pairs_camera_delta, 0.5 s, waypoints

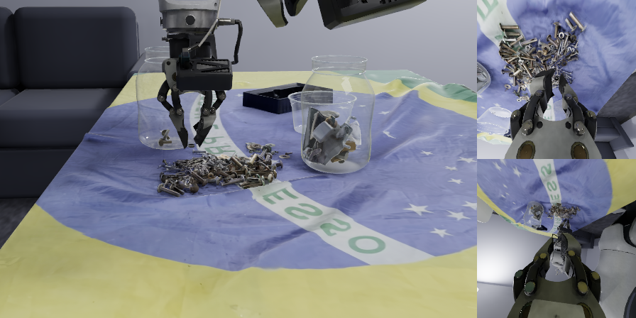R 37 -132 506, -1 58 82, -93 29 -21, 14. L -67 -28 824, 1 99 16, -99 3 -11, 8. Camera 266, 0 -96 -29

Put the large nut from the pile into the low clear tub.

R: grip=+1 | L: position x=+74 y=-72 z=+68 rotation rx=-5.2 ry=-28.9 rz=-13.3 grip=-8
